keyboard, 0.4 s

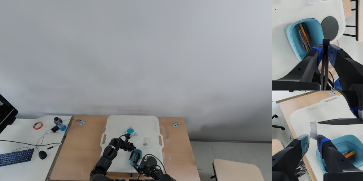R 13 1075 295, -81 37 45, 49 1 87, 11. L 19 1074 398, 64 76 8, 74 -58 -34, 7. Camera 1238, 2 72 70, 100 -3 0

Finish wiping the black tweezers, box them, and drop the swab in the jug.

R> d38 f7 w40 k2 e2 l2 x11 L> d6 f11 w5 i4 q6 j9 x7
